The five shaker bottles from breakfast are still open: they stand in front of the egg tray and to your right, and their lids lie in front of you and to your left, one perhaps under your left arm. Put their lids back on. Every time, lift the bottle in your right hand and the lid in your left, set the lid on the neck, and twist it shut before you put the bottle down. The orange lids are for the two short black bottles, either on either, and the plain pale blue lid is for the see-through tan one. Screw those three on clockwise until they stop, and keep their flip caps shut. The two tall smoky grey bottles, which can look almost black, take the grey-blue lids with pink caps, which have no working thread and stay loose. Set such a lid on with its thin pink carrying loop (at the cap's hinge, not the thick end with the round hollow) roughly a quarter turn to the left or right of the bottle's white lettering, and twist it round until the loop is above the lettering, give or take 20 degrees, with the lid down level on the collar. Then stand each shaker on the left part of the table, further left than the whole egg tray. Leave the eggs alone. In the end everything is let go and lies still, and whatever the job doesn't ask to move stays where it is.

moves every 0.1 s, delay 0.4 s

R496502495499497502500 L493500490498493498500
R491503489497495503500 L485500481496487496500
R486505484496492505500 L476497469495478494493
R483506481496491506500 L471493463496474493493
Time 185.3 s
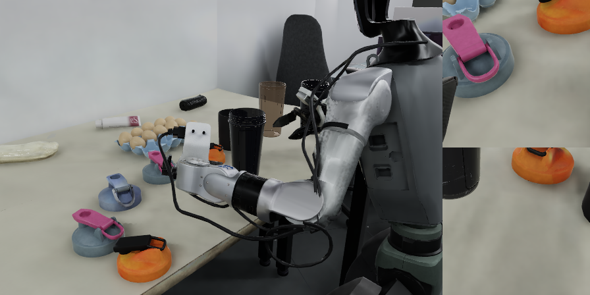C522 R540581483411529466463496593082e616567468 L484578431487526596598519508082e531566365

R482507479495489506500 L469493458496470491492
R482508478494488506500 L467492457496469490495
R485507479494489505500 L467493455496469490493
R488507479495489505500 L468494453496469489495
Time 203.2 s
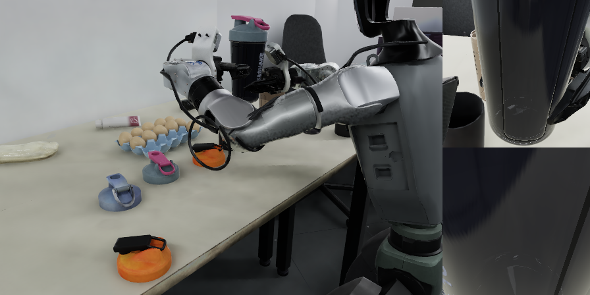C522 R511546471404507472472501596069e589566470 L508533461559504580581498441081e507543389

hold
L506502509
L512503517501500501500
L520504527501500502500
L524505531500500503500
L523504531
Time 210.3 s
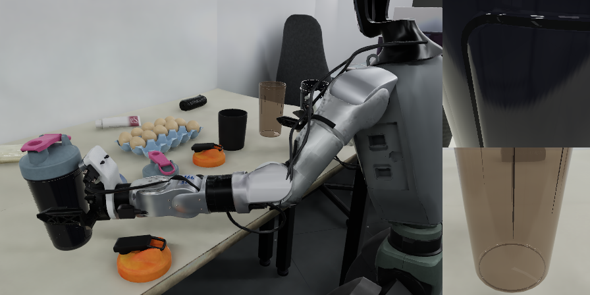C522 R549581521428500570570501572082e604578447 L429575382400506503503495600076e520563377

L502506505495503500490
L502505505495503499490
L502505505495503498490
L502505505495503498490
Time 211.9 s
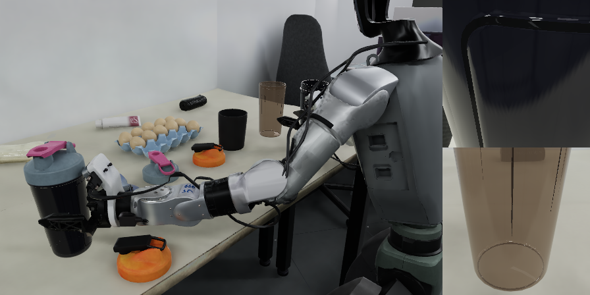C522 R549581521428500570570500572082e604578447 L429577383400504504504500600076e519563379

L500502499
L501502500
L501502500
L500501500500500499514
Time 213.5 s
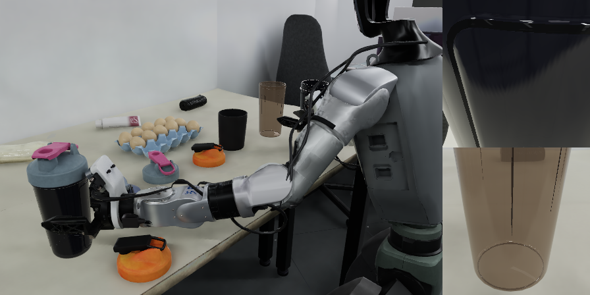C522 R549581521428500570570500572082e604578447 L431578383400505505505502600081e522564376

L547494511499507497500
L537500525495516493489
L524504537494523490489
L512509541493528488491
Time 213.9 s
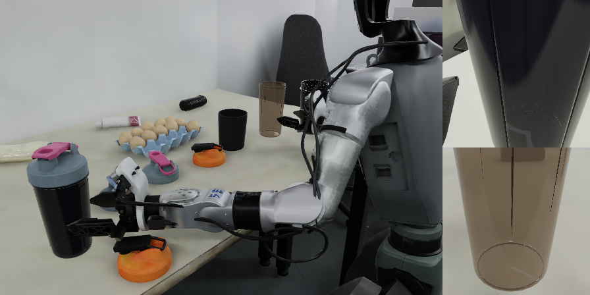C522 R549581521428500570570500572082e604578447 L442579382400507506506502600081e532568368

L509513537493530486500
L506512532494529484500
L503512527494528483500
L501509523495525483500
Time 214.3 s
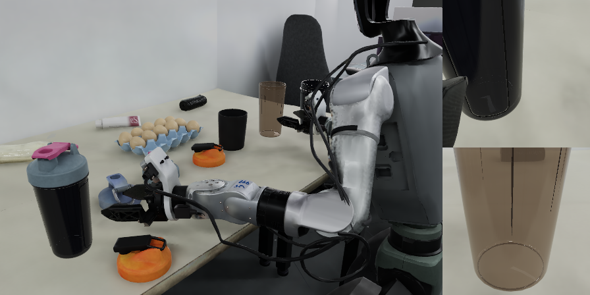C522 R549581521428500570570500572082e604578447 L453578392404515525526507596071e538566360

L499509518495522483500
L497509514496517485500
L495510510496513487500
L497510503497506491500
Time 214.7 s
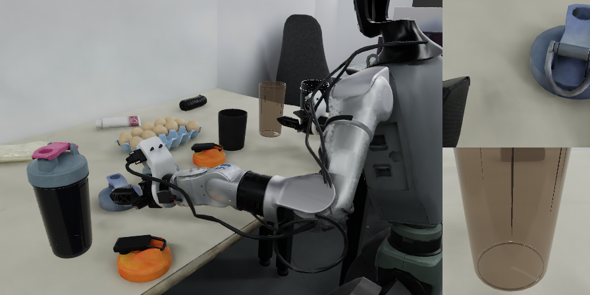C522 R549581521428500570570500572082e604578447 L455580405424532557562507579069e531560359

L498509496497501495500
L500506493
L498502494
L498501494
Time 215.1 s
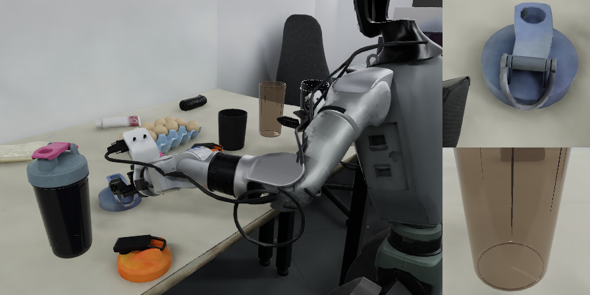C522 R549581521428500570570500572082e604578447 L454581413444543571578500562069e522554363

L497500495
L497499496
L498499497
L499498499
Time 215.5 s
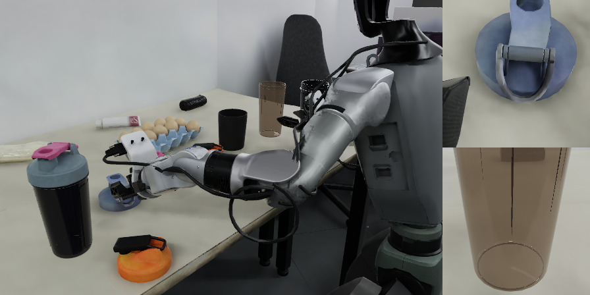C522 R549581521428500570570500572082e604578447 L455583413447546571579498561069e521554364

L499498499
hold
hold
hold
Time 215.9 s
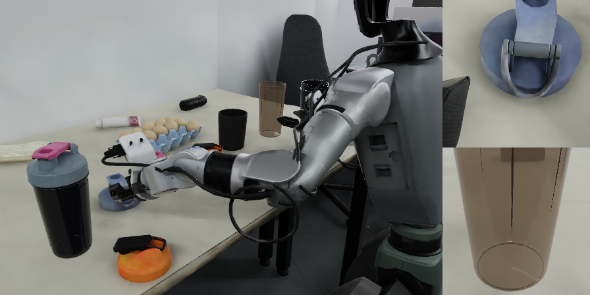C522 R549581521428500570570500572082e604578447 L454583412446547570578498562069e521554364

hold
R494504505 L496503506501502501500
R488507511 L492506512502504501500
R482510517 L488511518502505501500
R480510519 L489518519500505500500
R480510519498500499500 L489521519499504500500
R482509518 L490521518498503500500
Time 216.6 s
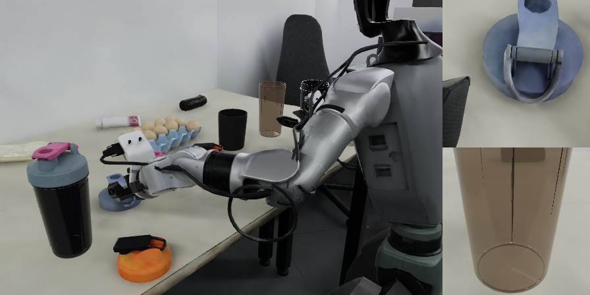C522 R548581521428500570570500572082e603578448 L453582413446545571579498561069e520554365

R485507517 L492519515498502499500
R486505515 L495517512498502499500
R489503513 L498514508498502499494
R490502511 L500511506497502499494
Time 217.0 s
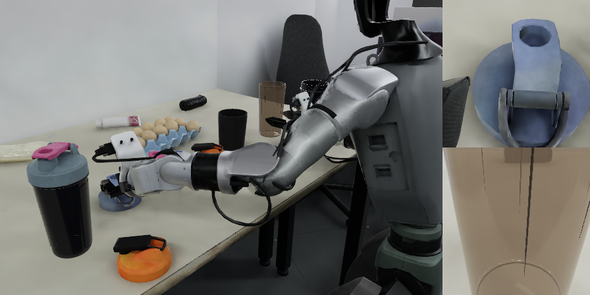C522 R540583527427500569569500573082e597576455 L448584421448541575582498558069e515555375

R494501508 L501508505497502500492
R496500505 L502506506498502500495
R497498503500501500460 L503504505499502500460
R497497502501501501460 L503503505499502500460
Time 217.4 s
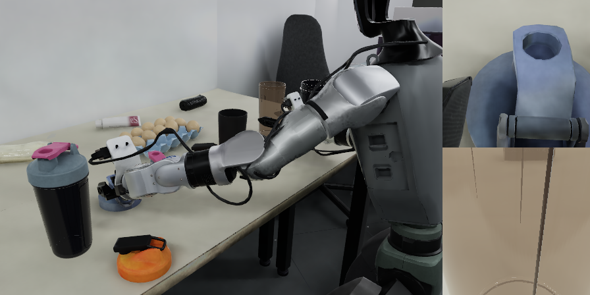C522 R536585532428501569569500572082e593573461 L445588424449541575582498557066e512554384

R497496502501500501460 L503501506499503500460
R497496501501500501460 L503501506499502500460
R497496501500500500460 L503502505499502500460
R498496501 L502501504500502500460
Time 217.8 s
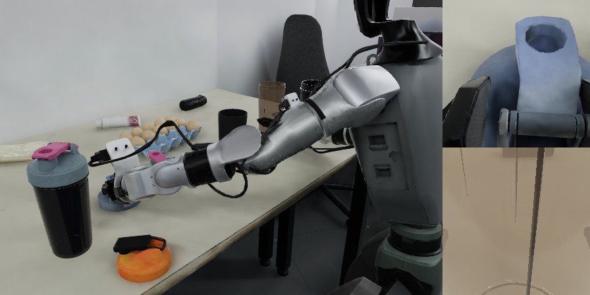C522 R535586533428502569569500572073e591572463 L444589424448542574582498558045e511553387

R498496501 L501502502
R498496500 L501502500
R499497500 Le502503496
Le502503495
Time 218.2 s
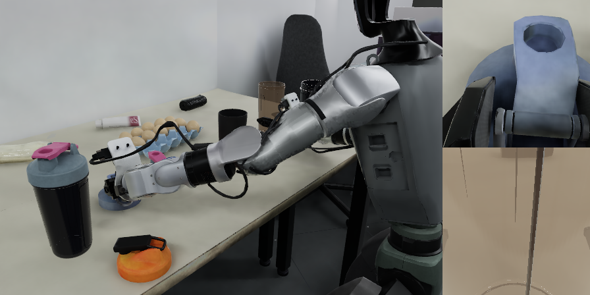C522 R535586534428502570570500572073e591572463 L445589425449543575583500556042e511553387

Le501502496
hold
hold
hold
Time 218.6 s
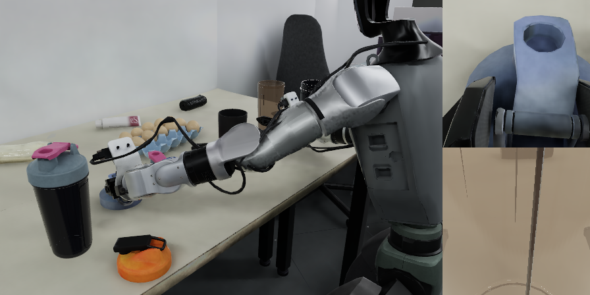C522 R534585534428502570570500572073e591572463 L445589426450542576583499555042e510552388

R499497498501499500490 L502495500500501500490
R499493497 L504489500501503501490
R499489492504497499490 L517478500505511502490
R499488487506496498490 L529469500509518503490
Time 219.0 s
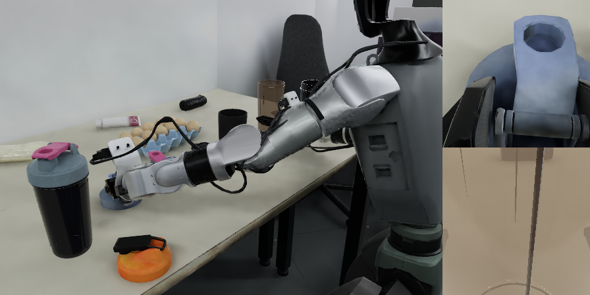C522 R534585534428502570570500572073e591572463 L445589426450543576583499555042e511553388

R496485476510494497490 L546461502513525505490
R494483467513493496490 L556456505517528507490
R494483458515491495490 L565458506518527508490
R493484454516491494490 L566458507518525509490
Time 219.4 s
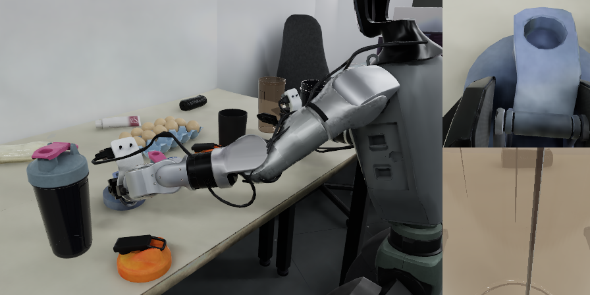C522 R535582533428500569569498572073e592573461 L449589424456544579587498549042e513556382

R494487452516490493490 L568460508518523509490
R494488451516490493490 L567463508518521509490
R495492450515489493490 L568466507518518510490
R496494449514489493490 L568468507517516510490
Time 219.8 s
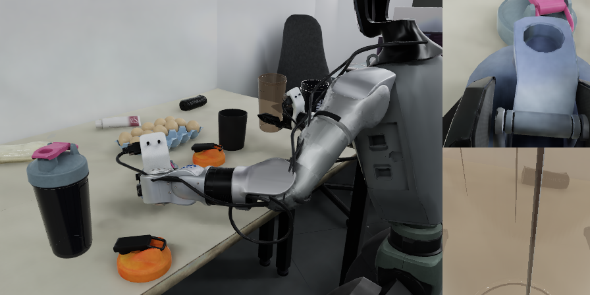C522 R533577522422494562562484577073e597576455 L470581423482531593598495520042e522560368

R497497448514488494490 L568470508517515511490
R498499449514488495490 L568472509517514511490
R499501451513488496490 L569475509518514510490
R500502455512488497490 L570479510517515510490
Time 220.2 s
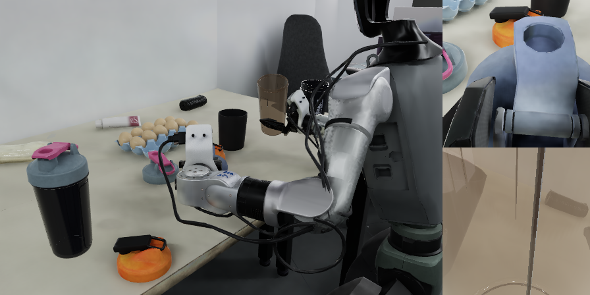C522 R532574505415491551551465579073e603578447 L495573425505514599600499495042e534563359

R501502460510490498490 L565481509516514509490
R501502463509491498490 L561482508514514508490
R501501468508492499490 L552485505512512505490
R501501471508493499490 L545486503510511504490
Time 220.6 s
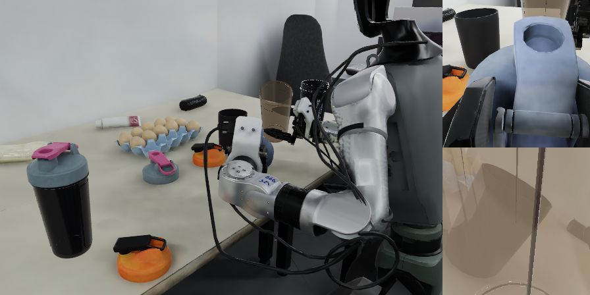C522 R532574489408490537537449578073e610578441 L519566429521495598597510479042e546566356

R502501482504496500490 L528491501506507502490
R502502490 L514495499503503502490
R502503497 L504498499
R502503498 L502499499
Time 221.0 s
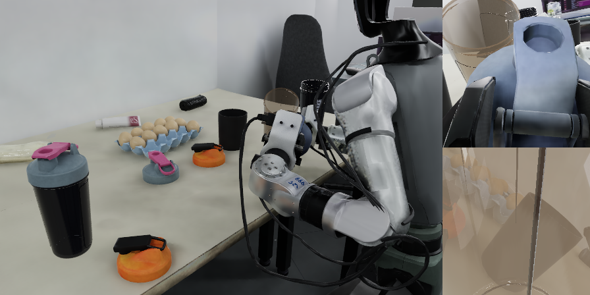C522 R531574477404488526527439575073e614577438 L538560432537481591592521467042e553568357

R502504499 L501499499
R502504499 L501499498
R502503499 L501499499
R502503499
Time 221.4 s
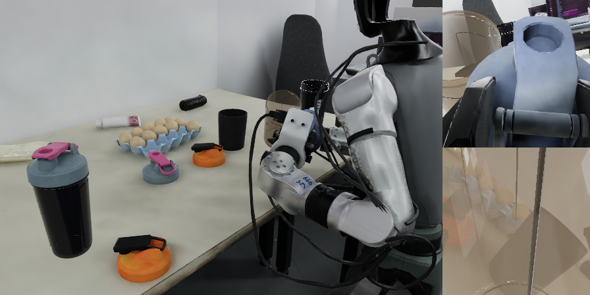C522 R531573474403487523526437573073e614577438 L543559432542479588590523463042e555568358

hold
hold
hold
hold
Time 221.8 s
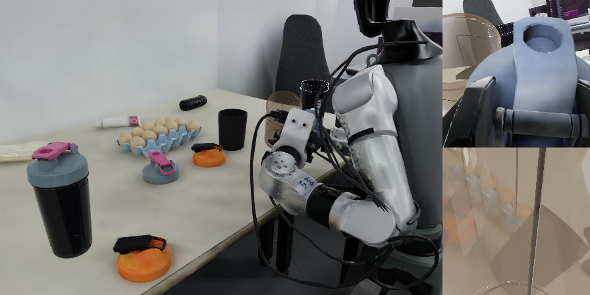C522 R532574473403488523525437574073e615577437 L544558432541479588590524464042e555568358

R500501501 L496491509498498499490
R500502502500501499490 L492483519496495498490
R501503502 L489474530494494497490
R501503503 L487471535493492497490
R501504503500501498490 L488473533492493496490
R501504503 L489477528492493495490
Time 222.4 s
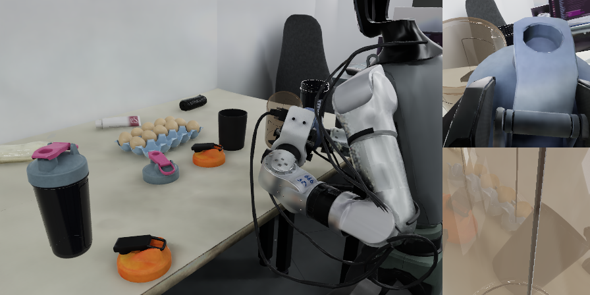C522 R532574473403488523525438574073e615577437 L543557433540479589591523465042e554568358

R500501502 L491486520493495495490
L494491514495496496490
L496499510494495497490e482492504
L498503509493494498490e484491501
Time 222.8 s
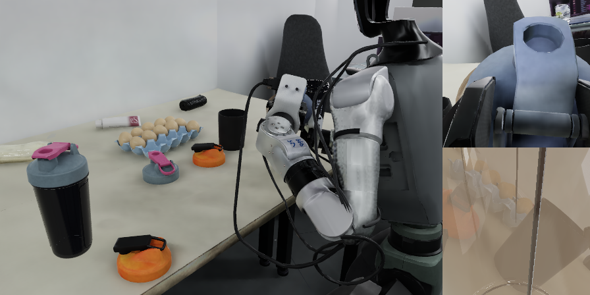C522 R532576474403489523525438574073e615576437 L539546445532484593594520471042e542570363

L500507508495495497490
L500507507498495495490
L498509503499494495490
L496510499499493495490
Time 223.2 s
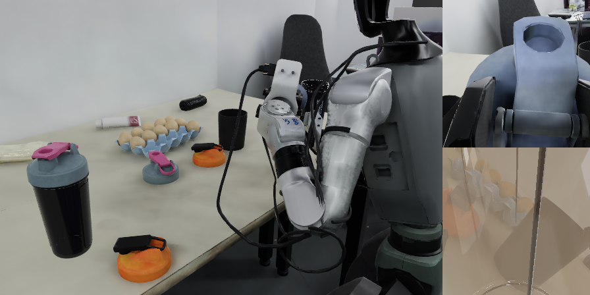C522 R532576474403489524525438574073e615576437 L537543450526490596596515476042e534569367

L496509497500493495490e512498488
L497507496503494494490e514498487
L499507496506494494490
L499507498508493493490
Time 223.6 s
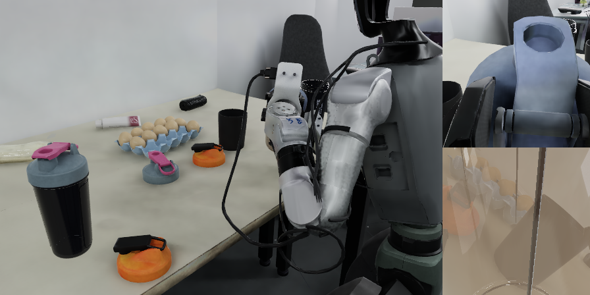C522 R532576474403490524525438574073e615576437 L537546451519491598598508482042e535569366

L499506501509493495490
L501506504510494495490
L502505504506496497490
L502503502e502501501
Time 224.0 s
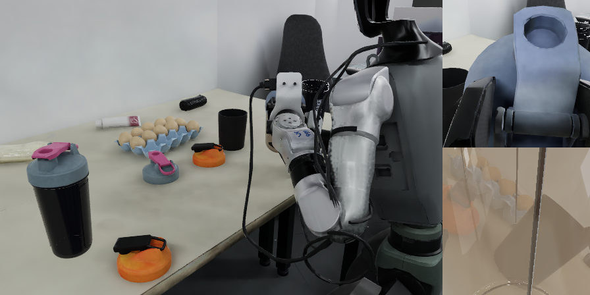C522 R532576474403490524525437574073e615576437 L535549450508487599600499492042e541569362

L502502501e495498498
L502502501
L501501501
L502501501
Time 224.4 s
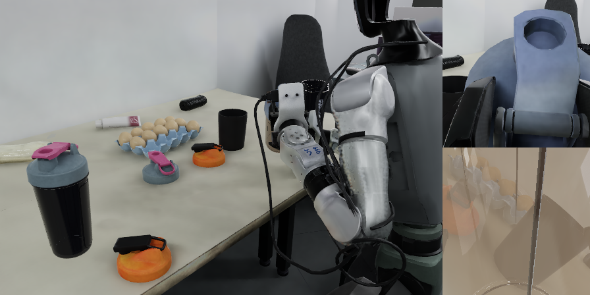C522 R532576474403490524525437574073e615577437 L535550450500477597600494499042e549572363

L501501501
hold
hold
R501501497500495497490 L503503504501505506490
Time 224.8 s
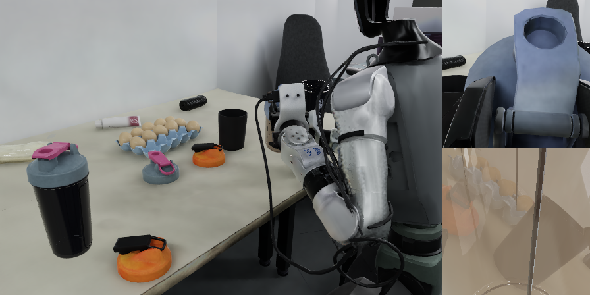C522 R532576474403490524525437574073e615577437 L535550450500477597600495499042e548571362

R502502495499490495490 L506506507502510511490
R502502493498484492490 L508504504502514517490
R502503491498481490490 L508501499501516519490
R502501488498478489490 L509499496499518522490
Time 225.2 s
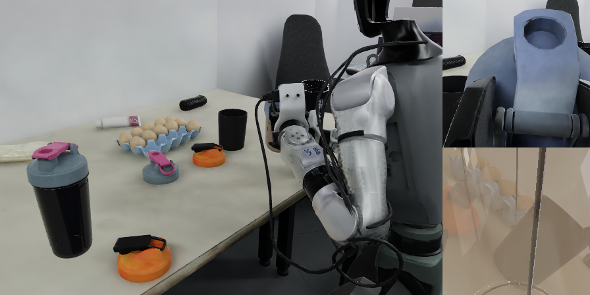C522 R532576474403490523524437574073e615576438 L535550451500477597600495498042e547571363

R503501488498476488490 L508498495499519522490
R503500488499475488505 L506498495499520522490
R503500488500475488500 L505498496498520521490
R504501488500477488500 L503499496498519520490
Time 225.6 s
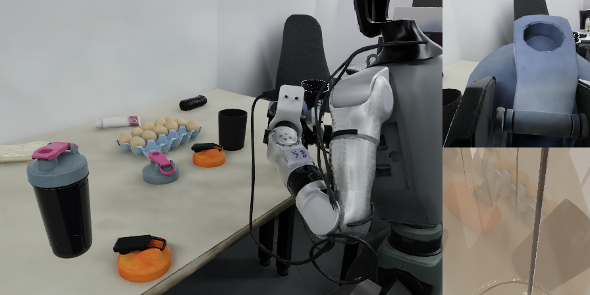C522 R533577473400500506505436577073e618575444 L538552452522478595597515481042e541571365

R504501489500478488500 L502499496497518518490
R504501491500481489500 L501499497497516516490
R503500492500483491500 L500500498497514514490
R503500495499489494500 L499501499498508507490
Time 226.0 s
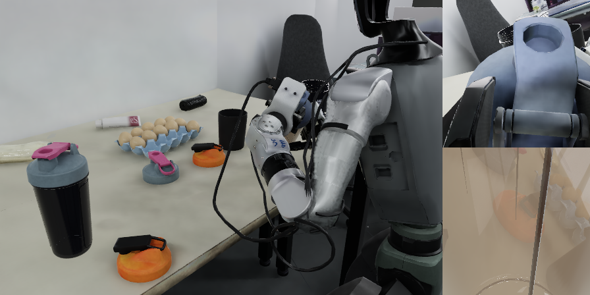C522 R534578469404516478473438574073e618573455 L542551450550489586582540458042e530567368

R502499497499494498500 L497501499499503503490
R501497499 L497500500
R500496500 L496499501
R500496500 L496499501
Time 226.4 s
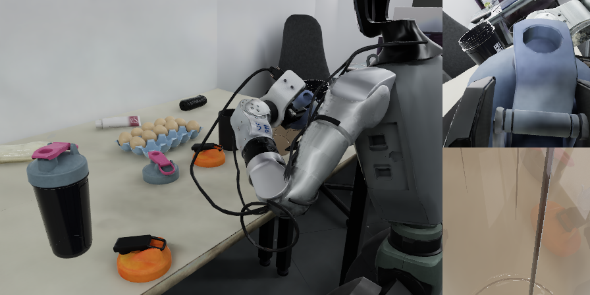C522 R535579467413528459450442565073e616570463 L544551449567503574562552441042e523563372

R500496500 L496499501
R500496500 L497499501
R500497500 L497499501
R500498500 L498499500
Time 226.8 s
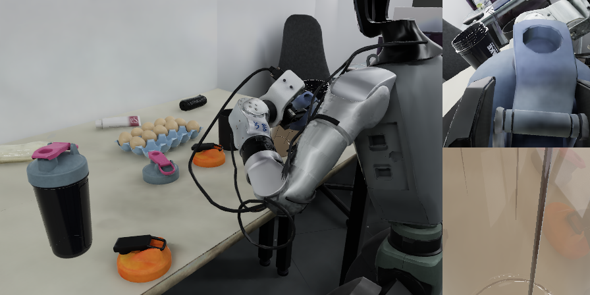C522 R535579466415530457448444564073e616570464 L544551449569504572560552440042e522563373

hold
hold
hold
hold
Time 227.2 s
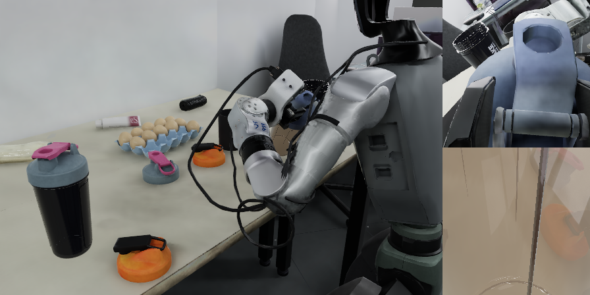C522 R535579466415529456448444564073e615570464 L543551449569504572560553440042e522563373

R501500498501495496500 L500500500500504504490
R502501496501489493500 L501499499499509509490
R503503494502485489500 L503501498498514513490
R505507493502483487500 L504503497497515513490
R506507494501489490500 L502502499498510508490
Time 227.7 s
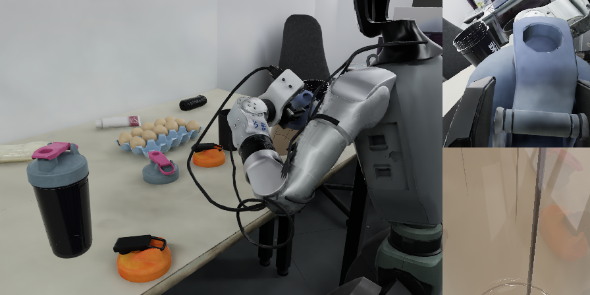C522 R535578466415529456448443564073e615570465 L543551449569505572560553440042e521563374

R506508495500493493500 L500502499499505504490
R505507496499498496490
R504505498499499497490
R503504498500499497504
